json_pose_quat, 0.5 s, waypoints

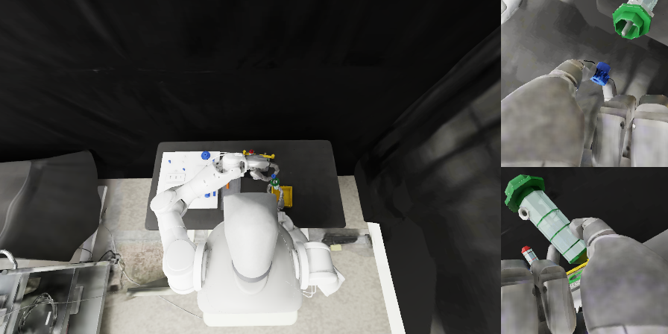R 367 -141 177, 76 -20 62, -39 -90 18, 27, tips -40 -78 197, -39 -114 197, -19 -77 100, 0 -79 94, 19 -84 81. L 380 -112 318, -39 -60 -70, 78 -62 9, 18, tips -40 85 194, -39 110 195, -17 76 101, 2 78 95, 22 81 85. Camera 48 -4 1268, 37 0 -93, -1 -100 -1
{"right": {"position": [0.367, -0.141, 0.177], "rotation": [0.219, 0.435, -0.007, 0.873], "gripper": 0.027, "thumb": [-0.040, -0.078, 0.197], "index": [-0.039, -0.114, 0.197], "middle": [-0.019, -0.077, 0.100], "ring": [0.000, -0.079, 0.094], "little": [0.019, -0.084, 0.081]}, "left": {"position": [0.380, -0.112, 0.318], "rotation": [0.206, 0.837, 0.386, -0.330], "gripper": 0.018, "thumb": [-0.040, 0.085, 0.194], "index": [-0.039, 0.110, 0.195], "middle": [-0.017, 0.076, 0.101], "ring": [0.002, 0.078, 0.095], "little": [0.022, 0.081, 0.085]}}

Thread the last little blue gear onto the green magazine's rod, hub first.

{"right": {"rotation": [0.220, 0.435, -0.007, 0.873], "gripper": 0.000, "index": [-0.039, -0.113, 0.197]}, "left": {"position": [0.380, -0.116, 0.294], "rotation": [0.215, 0.837, 0.384, -0.325], "gripper": 0.000}}
